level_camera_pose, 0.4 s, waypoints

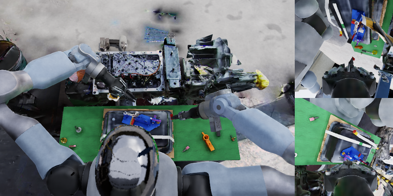R 135 1020 322, -59 80 9, -78 -54 -33, 2. L -50 939 382, 77 40 -50, 32 44 84, 14. Camera 1726, 1 92 38, 100 -1 0
R534755330441580509422446467002 L488735345577540450532544584014

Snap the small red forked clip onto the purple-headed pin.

R517742335423563508449446433000 L489735344577540450532544584014
